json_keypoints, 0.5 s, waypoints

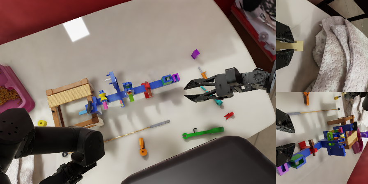R 288 -217 161, 26 78 -57, 95 -32 0, 24. L 123 398 49, -16 69 -70, 97 23 0, 14. Camera 168 29 942, 23 -8 -97, -33 -94 0
{"right": {"points": [256.5, -309.7, 229.6, 266.6, -209.5, 160.8, 308.5, -223.6, 160.6]}, "left": {"points": [142.8, 314.7, 133.3, 139.6, 401.6, 49.0, 106.4, 393.8, 49.0]}}

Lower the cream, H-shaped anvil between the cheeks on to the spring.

{"right": {"points": [252.2, -310.7, 236.7, 249.8, -205.0, 171.4, 311.4, -223.5, 171.0]}, "left": {"points": [142.9, 313.9, 152.2, 134.4, 394.2, 62.9, 114.9, 389.8, 63.1]}}
